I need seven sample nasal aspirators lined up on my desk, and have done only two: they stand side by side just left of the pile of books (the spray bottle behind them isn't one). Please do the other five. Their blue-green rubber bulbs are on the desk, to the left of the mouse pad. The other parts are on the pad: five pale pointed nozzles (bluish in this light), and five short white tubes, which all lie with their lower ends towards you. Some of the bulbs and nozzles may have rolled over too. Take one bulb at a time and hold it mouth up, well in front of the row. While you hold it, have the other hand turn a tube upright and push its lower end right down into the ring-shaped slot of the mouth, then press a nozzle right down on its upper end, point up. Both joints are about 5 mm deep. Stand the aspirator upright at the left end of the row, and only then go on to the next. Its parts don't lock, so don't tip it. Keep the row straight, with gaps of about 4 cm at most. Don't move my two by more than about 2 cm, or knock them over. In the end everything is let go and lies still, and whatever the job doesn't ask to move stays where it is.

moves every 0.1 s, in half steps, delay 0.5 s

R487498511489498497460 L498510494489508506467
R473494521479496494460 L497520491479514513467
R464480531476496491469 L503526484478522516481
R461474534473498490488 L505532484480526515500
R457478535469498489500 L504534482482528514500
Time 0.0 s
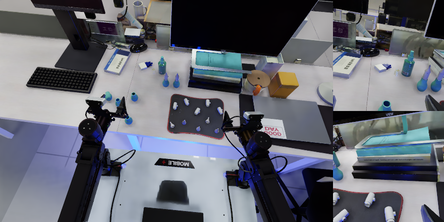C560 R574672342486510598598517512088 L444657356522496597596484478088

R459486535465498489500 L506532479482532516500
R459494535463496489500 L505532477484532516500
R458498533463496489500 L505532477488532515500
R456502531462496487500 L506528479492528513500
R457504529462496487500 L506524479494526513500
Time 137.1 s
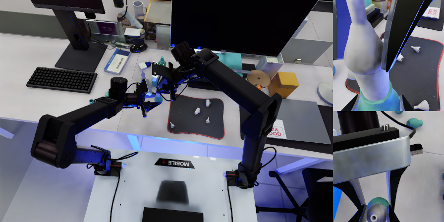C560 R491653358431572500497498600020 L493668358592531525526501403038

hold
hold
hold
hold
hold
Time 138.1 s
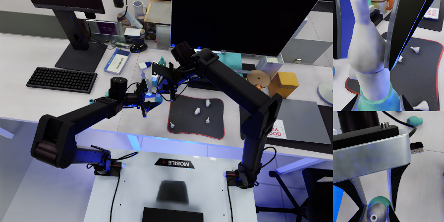C560 R491653358431573500498499600020 L493668358592531524525501403038

hold
hold
hold
R515486499
R532468500498502501500
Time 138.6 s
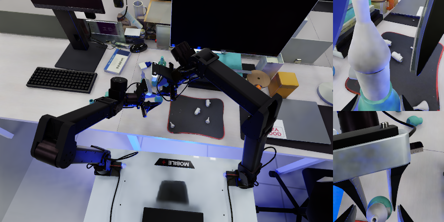C560 R491653358431573500499499600041 L493668358592531524525501403038

R536466501495512497500 L484510522500488500490
R534470499492522496500 L467520547500476500490
R527480498492524494500 L460526557498472501490
R528490501491526492500 L459522560498470501490
R530496503489528493500 L457520561500470500490
R531496505489528493500 L456520563500470500490
R534502506491528492500 L454518564500472500490
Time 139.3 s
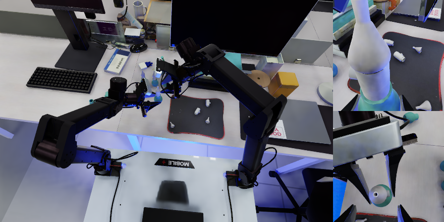C560 R496649358433574502504501600041 L492669361591530528529502404038

R534508508491528492500 L454516566500472500490
R535508510491528492500 L454514566500470500490
R535512510489528493500 L454514566500470500490
R537518509489528493500 L452514566499470498490
R537518509491528492500 L452512566502470499490
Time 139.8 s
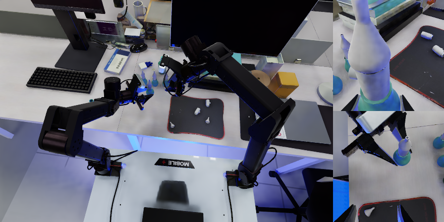C560 R502647358439578510525507597041 L481675375582532548550502414038

R537520511491528492500 L452514564502468499490
R538522513492528494500 L452518564502468499490
R535524511492528494500 L455518561502468499490
R539528515493530492500 L455522561502466499490
R543532515491532492500 L455526561501464497490
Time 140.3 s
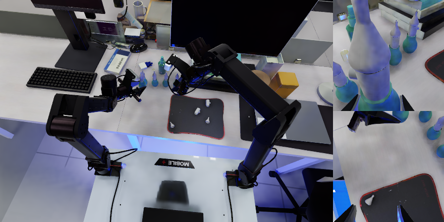C560 R510650360447583516546513588041 L471679390569533565568501427038

R537526515494526494500 L461522547499470498490
R539530517494530494500 L466532538502478499490
R546538518491534492500 L470546537502484499490
R555548520488540489500 L477548526502488499490
R557550521488542489500 L488534515504494499490
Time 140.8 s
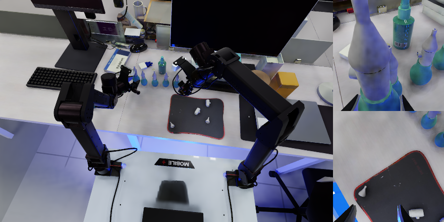C560 R519657361457588519565515575041 L461686404551534579584502446038

R536534513494526494500 L494512508
R537536515493526492500 L496506506
R544544517491532490500 L495506504
R536534513491524492500 L496506501
R538536513491526492500 L496504501
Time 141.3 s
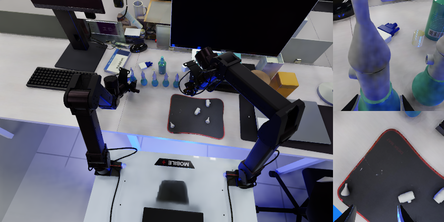C560 R529666364470593521583515553041 L455697411540535585590502457038

R545542515491532490500 L496504501
R558552517487540487500 L496504501
R556548515487538487500 L496502501
R537532511491526492500
R530526507494522494500
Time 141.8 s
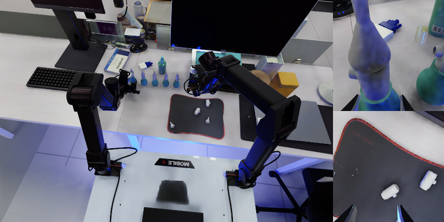C560 R538674367480596520594513533041 L455699412539534586590503457038

R529522505494522494500
R531524505493520492500
R528520503494516494500
R521514501494512496500
R518510503496510495500
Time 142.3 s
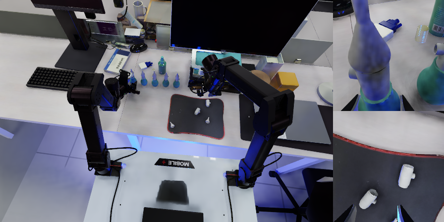C560 R547683370492598515599507508041 L455700412539533586590503457038

R518510503496510495500
R518510503496512495500
R520510502496512495500
R515506501496508495500
R511504501497504497500
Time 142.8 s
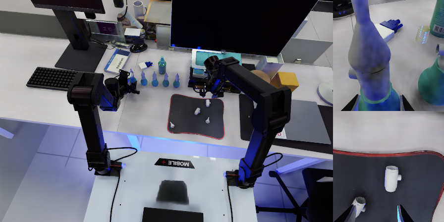C560 R552687371497599512600504495041 L454699412539533586591502458038

R511504501497504497500
R510504499
R508504497
R506502498
R506502498
